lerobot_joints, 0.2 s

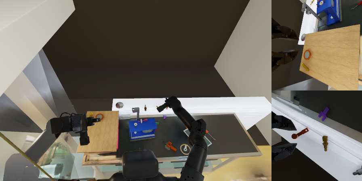R joints -87 -37 91 -55 27 0 56, 720 -348 118, 53 -21 -82, 77 52 37, 41. L joints -115 84 -88 -120 -17 -46 -67, 435 279 314, 57 -16 -81, -1 98 -20, 31. Camera -85 24 1179, 68 -4 -73, -3 -100 2
{"right_j1.pos": -87.1, "right_j2.pos": -37.0, "right_j3.pos": 91.5, "right_j4.pos": -55.5, "right_j5.pos": 27.5, "right_j6.pos": -0.3, "right_j7.pos": 56.2, "right_grip.pos": 39, "left_j1.pos": -115.4, "left_j2.pos": 84.1, "left_j3.pos": -88.4, "left_j4.pos": -119.8, "left_j5.pos": -16.9, "left_j6.pos": -46.1, "left_j7.pos": -67.0, "left_grip.pos": 30}

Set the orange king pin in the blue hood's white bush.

{"right_j1.pos": -86.6, "right_j2.pos": -35.3, "right_j3.pos": 91.8, "right_j4.pos": -51.8, "right_j5.pos": 27.3, "right_j6.pos": -1.8, "right_j7.pos": 54.9, "right_grip.pos": 40, "left_j1.pos": -115.4, "left_j2.pos": 84.1, "left_j3.pos": -88.4, "left_j4.pos": -119.8, "left_j5.pos": -16.9, "left_j6.pos": -46.1, "left_j7.pos": -67.0, "left_grip.pos": 30}
